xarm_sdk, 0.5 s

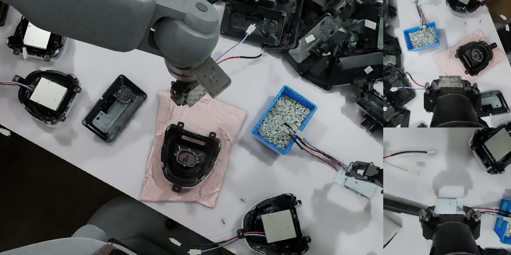R 440 -366 42, 1 0 -100, -2 100 0, 87. L 425 66 126, 4 -8 -100, -93 36 -7, 69. Camera 192 -46 950, 19 10 -98, 48 -88 0
right.set_servo_cartesian([440.3, -366.1, 41.8, 179.9, 0.4, -178.8])
right.set_gripper_position(729)
left.set_servo_cartesian([425.2, 66.0, 125.5, -176.0, -3.6, -111.3])
left.set_gripper_position(577)

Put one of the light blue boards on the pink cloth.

right.set_servo_cartesian([437.9, -369.0, 26.1, 180.2, 0.2, -178.6])
right.set_gripper_position(737)
left.set_servo_cartesian([435.1, 84.4, 99.0, -178.9, -0.8, -88.7])
left.set_gripper_position(242)
